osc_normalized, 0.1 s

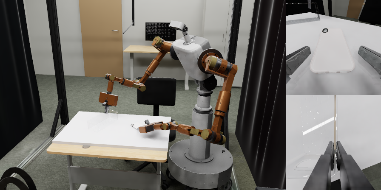R 563 -263 66, 25 18 -95, 60 -80 1, 2. L 346 17 24, 21 -89 -41, -97 -23 0, 84. Camera 940 1610 902, -33 -88 -34, -94 35 0

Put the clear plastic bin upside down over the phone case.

[-0.009, 0.012, 0.074, -0.009, -0.061, 0.108, 1.00, -0.004, 0.005, 0.034, 0.004, 0.000, 0.004, -1.00]
